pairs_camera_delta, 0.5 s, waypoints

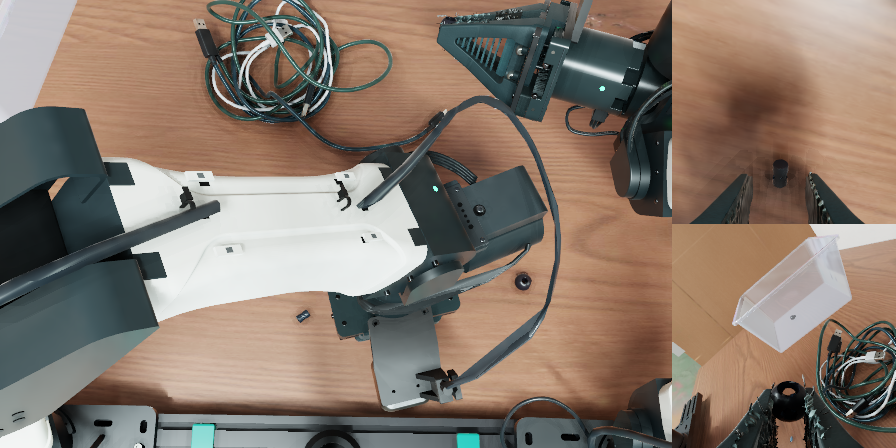R 94 -150 573, -93 -33 17, 33 -53 79, 14. L 45 78 668, 0 32 95, -97 22 -8, 27. Camera 685, -1 -32 -95

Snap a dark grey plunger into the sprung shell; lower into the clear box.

R: position x=+0 y=+0 z=+0 grip=-7 | L: position x=+1 y=+11 z=+9 rotation rx=+0.0 ry=+0.1 rz=+0.5 grip=-4
